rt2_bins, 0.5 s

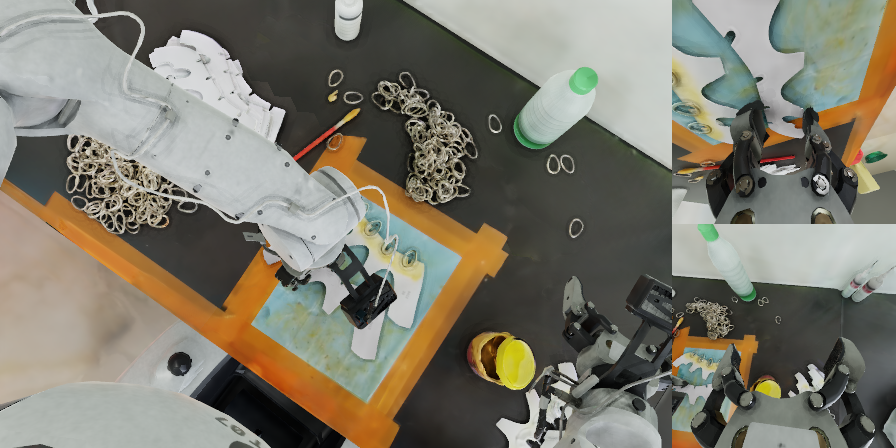R 455 -231 211, 80 15 -57, 18 -98 0, 120. L 272 92 19, -15 -5 -99, -98 17 14, 48. Camera 237 13 927, 12 10 -99, 62 -78 0

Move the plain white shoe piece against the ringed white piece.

0 128 128 128 128 128 128 0 128 128 128 128 128 128 123
